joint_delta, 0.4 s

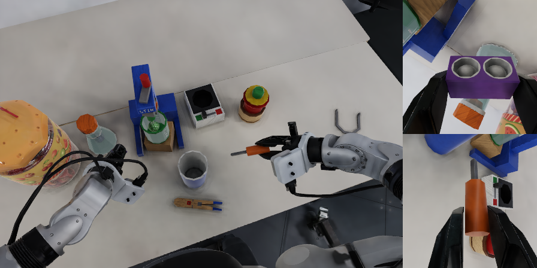R joints -38 -117 64 -7 28 -47 15, 235 -211 133, 50 60 -62, 77 2 64, 19. L joints -77 68 -78 -23 41 15 -49, 350 102 83, 64 -16 -75, -30 85 -44, 52. Camera 90 -20 680, 37 -14 -92, -35 -94 0

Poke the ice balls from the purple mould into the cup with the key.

R373483280391292541624481 L590541451459831505851488
